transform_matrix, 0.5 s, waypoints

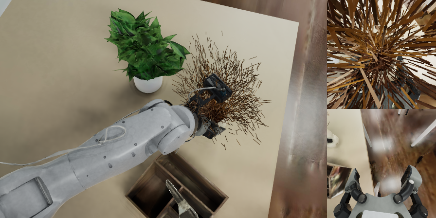R 462 -244 193, 81 13 -58, 14 -99 -3, 121. L 613 128 92, 65 -18 -74, -26 -97 0, 78. Camera 236 7 905, 36 27 -90, 60 -80 0
right matrix: 0.573 0.138 0.808 0.462 0.059 -0.990 0.128 -0.244 0.817 -0.026 -0.576 0.193; gripper: 0.121
left matrix: 0.711 -0.258 0.654 0.613 -0.188 -0.966 -0.176 0.128 0.677 0.002 -0.736 0.092; gripper: 0.078

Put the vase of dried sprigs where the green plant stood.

left matrix: 0.714 -0.263 0.649 0.612 -0.196 -0.965 -0.176 0.125 0.673 -0.001 -0.740 0.064; gripper: 0.038
